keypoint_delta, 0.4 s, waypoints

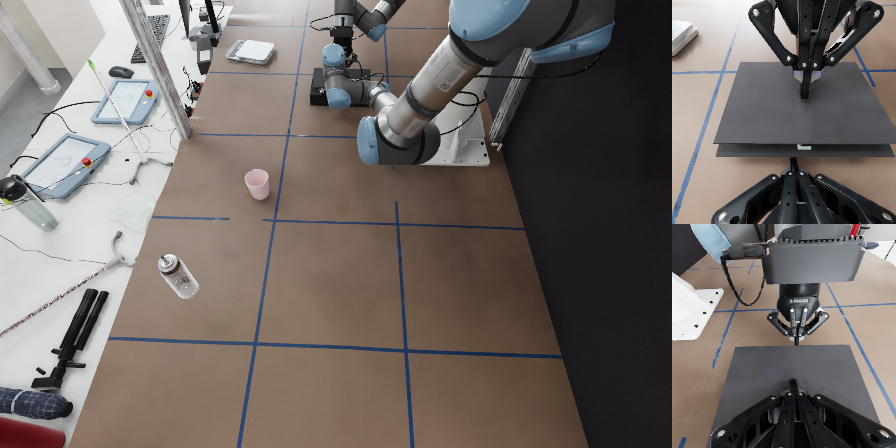R 16 939 1389, -4 83 -56, -100 0 6, 0. L -5 988 1286, 3 91 42, 100 0 -6, 0. Camera 1020, 0 82 57, 100 1 0

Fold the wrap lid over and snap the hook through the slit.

R500505493499502500499502500 L500500500495500500504500499
